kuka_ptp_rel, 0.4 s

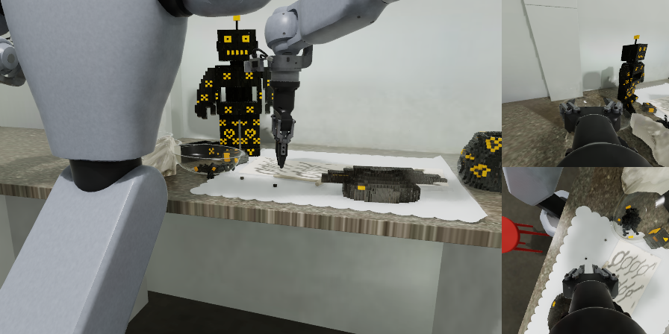R joints -135 -11 89 132 1 -30 -74, 275 -267 62, 2 3 -100, 92 38 3, 25. L joints 100 -62 -73 -135 -40 35 22, 416 330 221, 92 -26 -29, -27 -96 -1, 90. Camera -607 -448 270, 93 27 -24, 28 -96 0

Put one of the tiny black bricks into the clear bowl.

R: PTP_REL {A1 -1.21, A2 -2.95, A3 -0.92, A4 -0.62, A5 -0.86, A6 -0.76, A7 0.32}
R: GRIP(23.6)
